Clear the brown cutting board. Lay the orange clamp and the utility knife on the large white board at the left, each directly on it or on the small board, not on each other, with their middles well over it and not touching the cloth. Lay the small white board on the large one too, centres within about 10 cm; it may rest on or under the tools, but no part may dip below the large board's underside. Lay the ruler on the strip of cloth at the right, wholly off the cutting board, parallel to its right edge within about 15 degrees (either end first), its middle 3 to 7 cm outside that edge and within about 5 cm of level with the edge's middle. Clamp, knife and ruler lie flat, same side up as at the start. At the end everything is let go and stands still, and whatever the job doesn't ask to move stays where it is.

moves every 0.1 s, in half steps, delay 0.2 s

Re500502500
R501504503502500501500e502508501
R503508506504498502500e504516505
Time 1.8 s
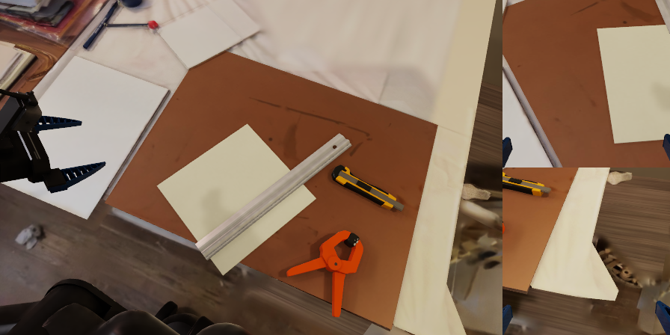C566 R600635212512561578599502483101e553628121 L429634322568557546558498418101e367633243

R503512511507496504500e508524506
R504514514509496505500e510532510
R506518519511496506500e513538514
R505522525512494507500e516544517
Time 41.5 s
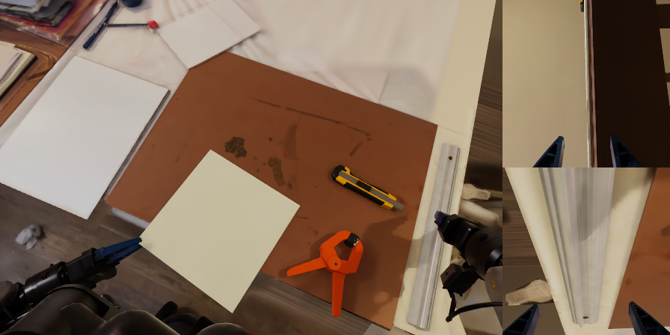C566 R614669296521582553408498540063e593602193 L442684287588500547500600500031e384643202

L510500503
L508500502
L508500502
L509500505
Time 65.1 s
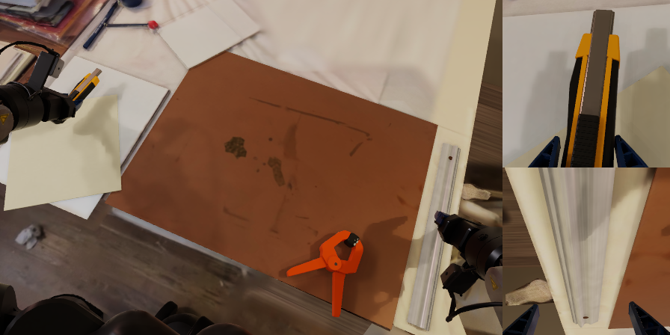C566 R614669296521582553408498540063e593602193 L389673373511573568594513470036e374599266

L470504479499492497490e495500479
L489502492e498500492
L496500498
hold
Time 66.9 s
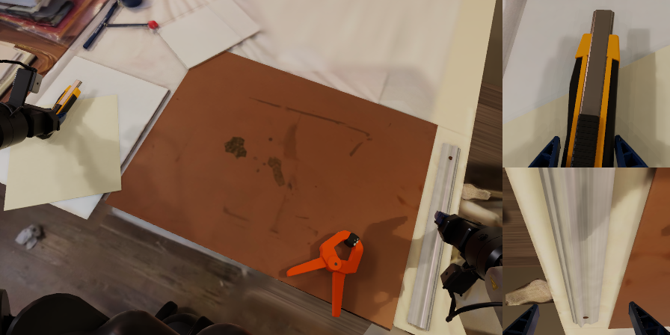C566 R614669296521582553408498540063e593602193 L380678367507572569597510479036e374596261

L500510500
L500510500
L500510500
L500510500
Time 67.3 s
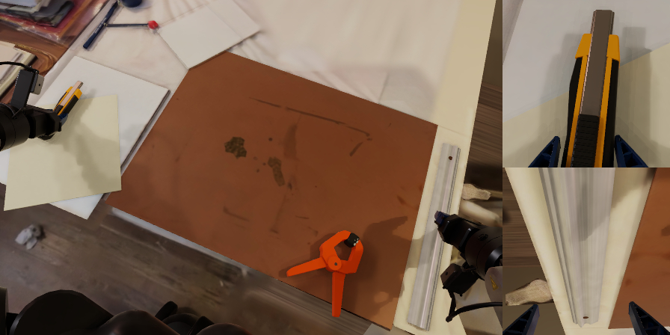C566 R614669296521582553408498540063e593602193 L381679367507572569597511479036e375594263

L498506499e507490508
Le506490506
hold
hold
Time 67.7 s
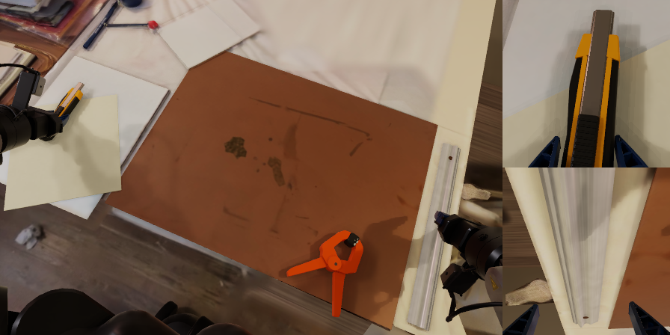C566 R614669296521582553408498540063e593602193 L380680367508572569597510478036e376594264

L502502501500500500522
L502502501500500500522
L502502501500500500518
hold
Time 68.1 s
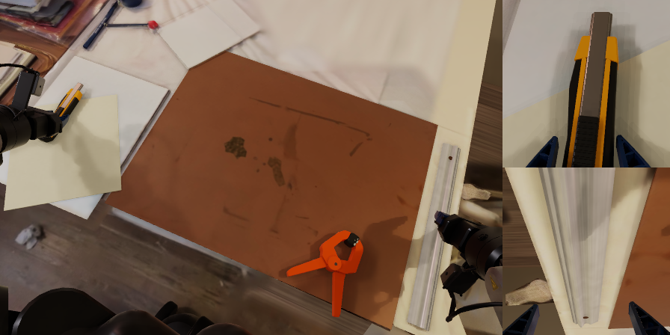C566 R614669296521582553408498540063e593602193 L380680367507572569597510479047e376593264

hold
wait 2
L500492491
L500482484
L495476479
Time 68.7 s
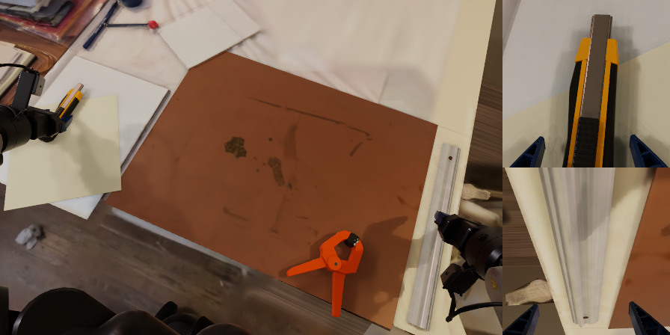C566 R614669296521582553408498540063e593602193 L381680367507572569597510479057e376593264

L495478479
L495478479
L497482485
L497480489e505484487
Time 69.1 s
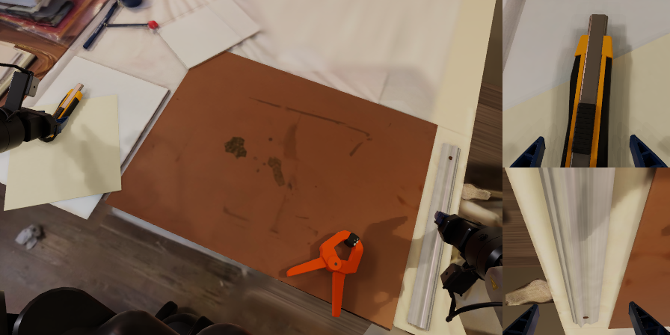C566 R614669296521582553408498540063e593602193 L380676363507572569597510479057e376591259

L498474490e505484487
L496472491
L498472492
L498478495
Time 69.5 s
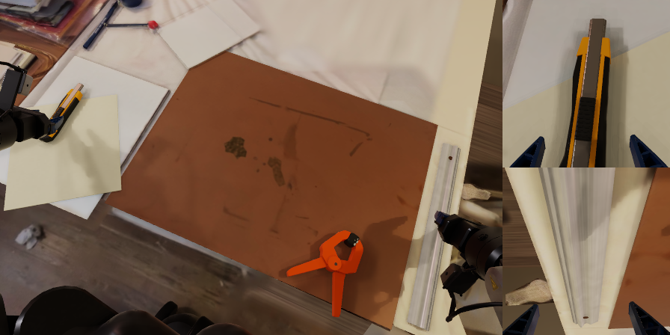C566 R614669296521582553408498540063e593602193 L380671361507572569597510479057e376589256

L501488498
L501496498
hold
hold
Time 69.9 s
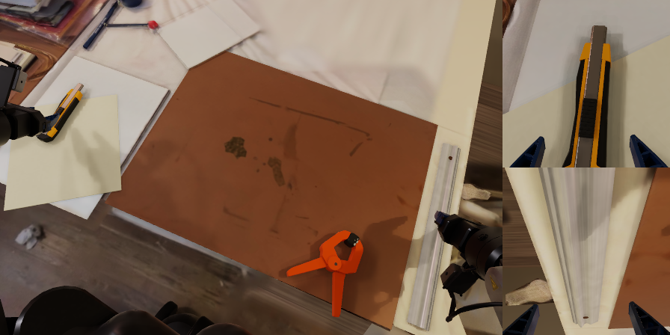C566 R614669296521582553408498540063e593602193 L380668361507572569597511479057e377588254

hold
L522508501497506501500e499502506
L588528502489524499500e498514529
L675546499481550497500e498528555
L741548482479572500500e503538579
L772536458480588507500e514540596
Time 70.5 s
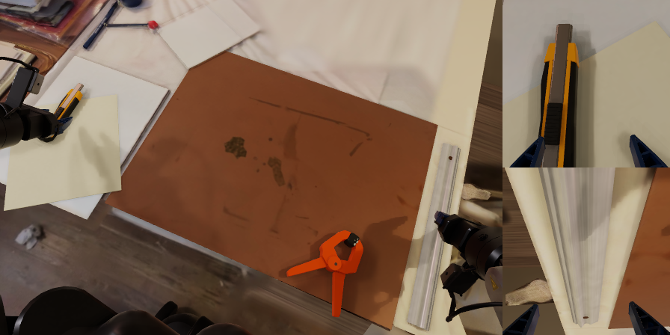C566 R614669296521582553408498540063e593602193 L392672360516576563594509466057e377590258

L774518429485598515500e532538606
L750496410496602520500e548530605
L710482401505598525500e561518598
L666472407513590527500e568508584
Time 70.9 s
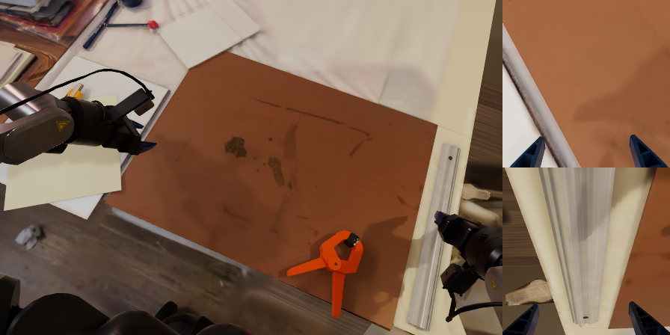C566 R614669296521582553408498540063e593602193 L445679348540586532553507416057e381597277

L623468423518576526500e568500568
L584470445518556521500e557494546
L547482468511532513500e536494526
L518492487504512505500e513498509
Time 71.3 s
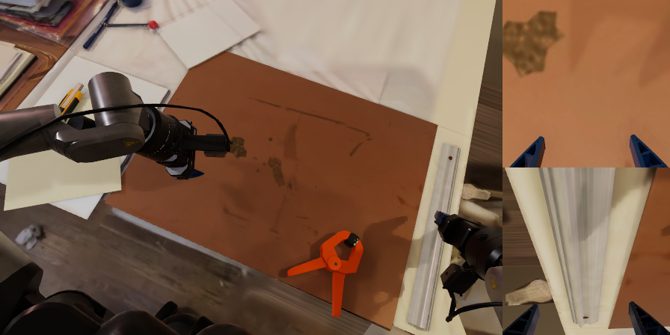C566 R614669296521582553408498540063e593602193 L476674331536592516494520402057e393599293

L504496497
hold
hold
hold
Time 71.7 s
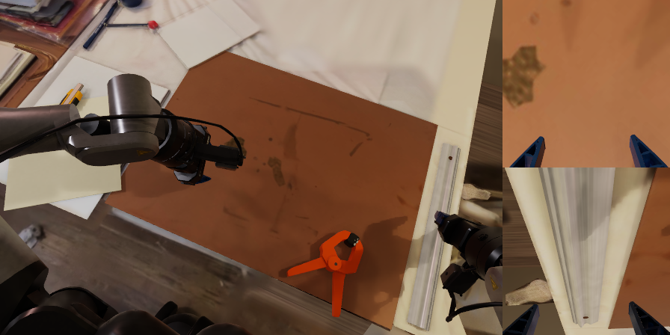C566 R614669296521582553408498540063e593602193 L480672328534593516484522404057e397598296

L507500499502506501500e505500503
L525500495505516503500e518500512
L546496491509530505500e537500524
L569494482512546507500e554500534
L587490474516556509500e575498538
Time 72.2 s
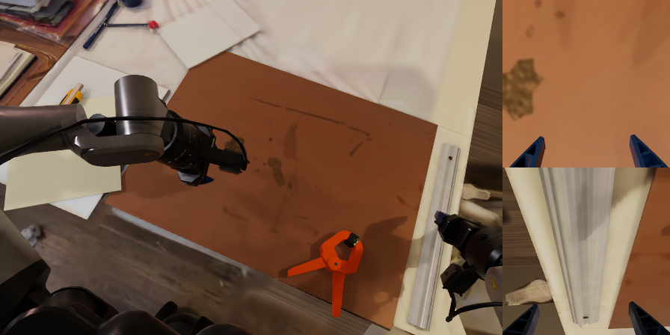C566 R614669296521582553408498540063e593602193 L484672327534593515475524406057e401598298

L600490461517566511500e593498538
L612488449519574510500e606496534
L618488436521580511500e618494525
L616490424525584513500e627494514
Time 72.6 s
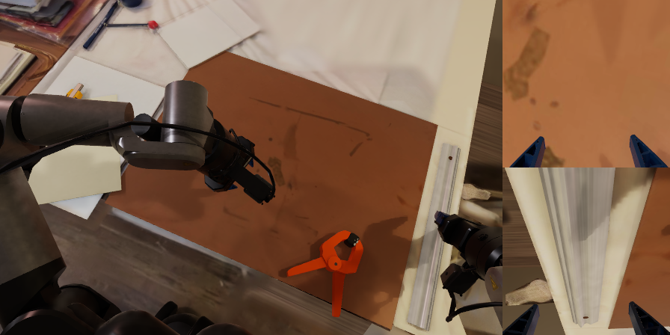C566 R614669296521582553408498540063e593602193 L502671320533594511435531431057e417598305

L614492411525584513500e629494501
L604496399525584513500e629494488
L593498395523582512500e622494475
L579502395521576511500e612496465
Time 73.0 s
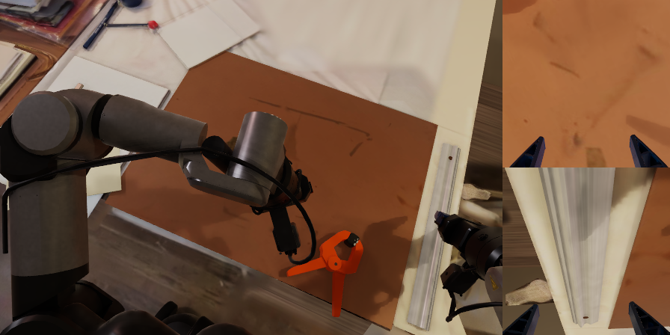C566 R614669296521582553408498540063e593602193 L526670303529595508405529489057e443597308

L566504399521568511500e601498459
L550508407518560512500e588500459
L537508422513548509500e568500462
L525506445511534506500e546500470
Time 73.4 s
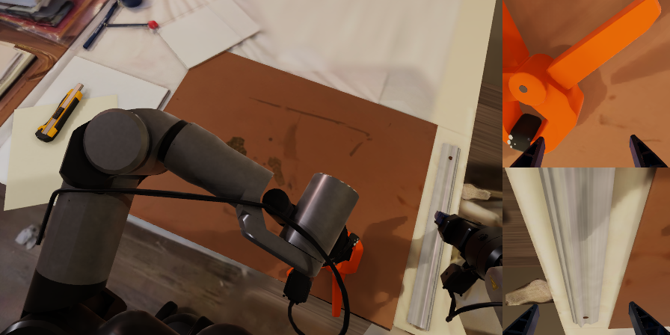C566 R614669296521582553408498540063e593602193 L541671281524597508412518545057e465597301

L514504469507520504500e527500480
L507500488502508501500e511500492
hold
hold
